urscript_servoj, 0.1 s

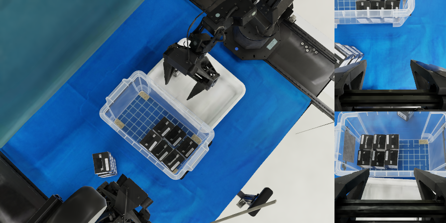R joints -9 -21 25 16 46 -16, 18 -84 267, -8 67 -74, 100 3 -8, 70. L joints -29 -35 30 15 70 -32, -86 213 269, 0 -49 -87, -100 -1 0, 69. Camera -134 134 1230, 13 -15 -98, -75 -66 0
servoj([-0.1497, -0.3683, 0.4371, 0.2872, 0.7975, -0.2873]) # right
rq_move(1) # right
servoj([-0.5140, -0.6175, 0.5288, 0.2610, 1.2142, -0.5654]) # left
rq_move(2) # left

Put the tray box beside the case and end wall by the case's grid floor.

servoj([-0.1109, -0.4891, 0.5555, 0.2334, 0.7486, -0.2323]) # right
rq_move(0) # left
